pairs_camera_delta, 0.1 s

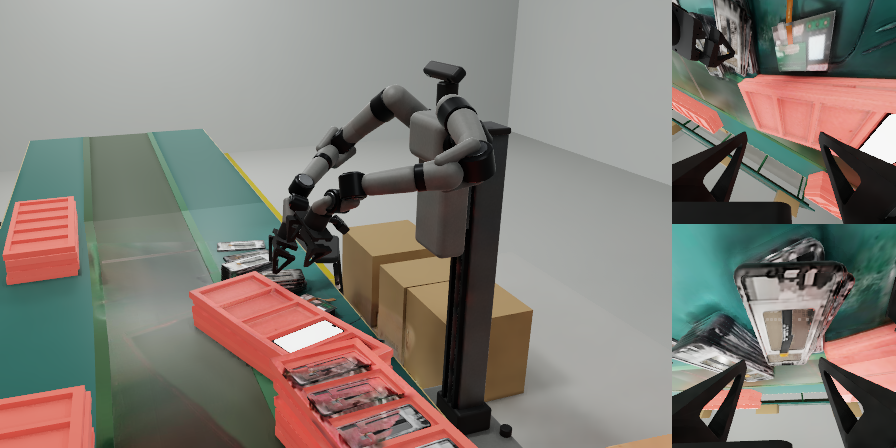R -184 119 1948, -41 88 24, 21 34 -92, 88. L -94 69 1670, -45 76 47, 51 65 -56, 89. Camera 860, 0 -94 -34

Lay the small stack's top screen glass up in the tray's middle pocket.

R: position x=-1 y=+2 z=-3 rotation rx=-0.3 ry=+0.0 rz=+0.2 grip=+1 | L: position x=-2 y=+1 z=+4 rotation rx=+0.1 ry=-0.3 rz=-0.4
